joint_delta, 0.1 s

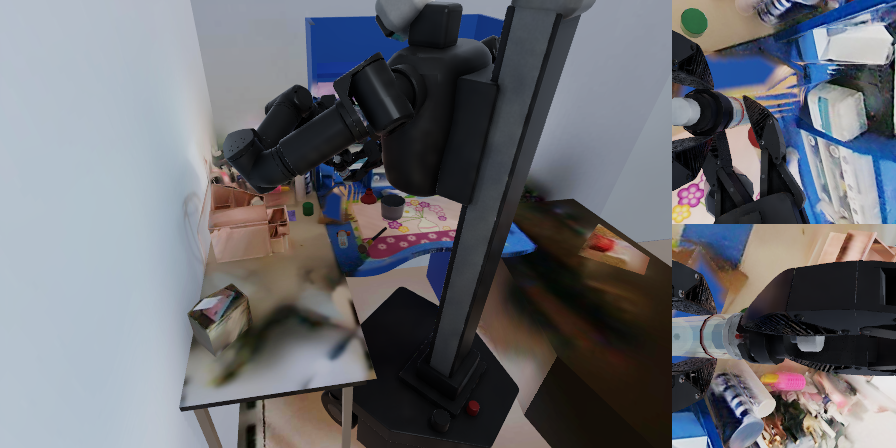R joints 26 -22 26 -145 49 41 42, 341 -69 167, 63 44 -64, 77 -44 47, 38. L joints -52 41 -56 -125 100 70 30, 326 -29 224, 15 -58 -80, -89 -43 15, 42. Camera -418 845 795, 54 -61 -58, -75 -66 0

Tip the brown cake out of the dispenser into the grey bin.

R499500500501501502500462 L486521515484541508512458
